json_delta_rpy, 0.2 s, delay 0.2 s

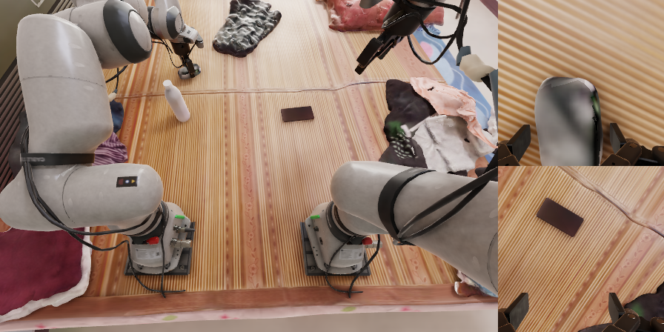R 399 -349 329, 11 2 -99, 60 -80 5, 89. L 757 305 11, -1 0 -100, -86 -51 0, 89. Camera -96 -6 712, 41 0 -91, 0 -100 0

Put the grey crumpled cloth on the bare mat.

{"left": {"position": {"x": 0.6, "y": 0.1, "z": -0.5}, "grip": 0.50}}
